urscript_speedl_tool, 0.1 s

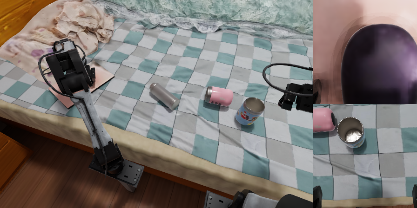R 398 395 265, 16 88 44, 94 1 -34, 98. L -396 673 630, -5 99 15, 98 2 22, 94. Camera 699, -1 82 58, 100 1 0

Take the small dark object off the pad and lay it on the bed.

speedl(in_tool([0.000, 0.000, 0.000, 0.00, 0.00, 0.00]), a=5) # right
rq_move(0) # right
speedl(in_tool([0.003, 0.002, 0.001, 0.00, 0.00, 0.00]), a=5) # left
rq_move(13) # left
